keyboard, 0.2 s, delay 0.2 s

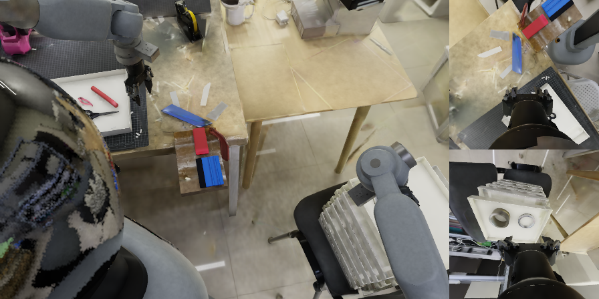R 464 851 394, 51 82 26, -44 0 90, 101. L -260 879 729, 0 100 0, -46 0 -89, 59. Camera 950, 0 86 52, 100 0 0

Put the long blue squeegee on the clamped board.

L> d13 s2
